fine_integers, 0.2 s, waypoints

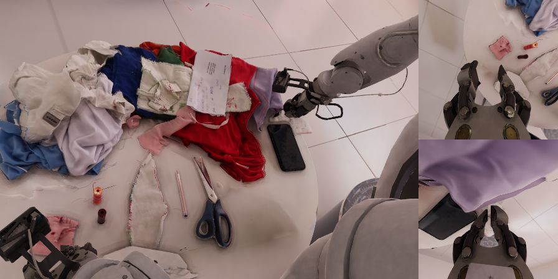R 423 -282 20, 18 15 -97, 65 -76 0, 5. L 222 463 168, 52 24 -82, 42 -91 0, 40. Camera 62 462 822, 36 -46 -81, -44 -85 28
42284,-28179,1962,-28539,-10436,-3364,521,22204,46347,16761,-28109,-6257,-8795,4026

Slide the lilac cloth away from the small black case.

42304,-28090,1470,-28517,-10439,-3372,472,22149,46433,16796,-28206,-6224,-8679,4220
